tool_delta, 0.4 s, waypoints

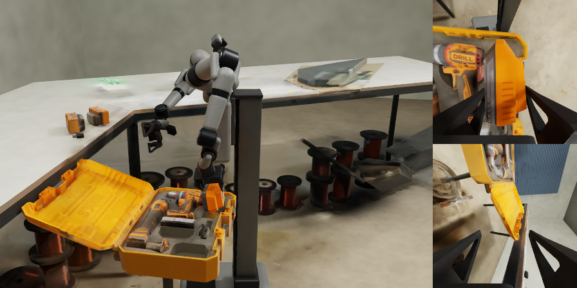R -305 725 1998, -16 35 -92, -17 -93 -32, 89. L -12 779 1634, 22 93 31, 97 -17 -17, 66. Base. Camera 1728, 0 34 94, 100 0 0

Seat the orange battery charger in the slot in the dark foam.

R500500500500500500501 L495499516508500503459 B500500500
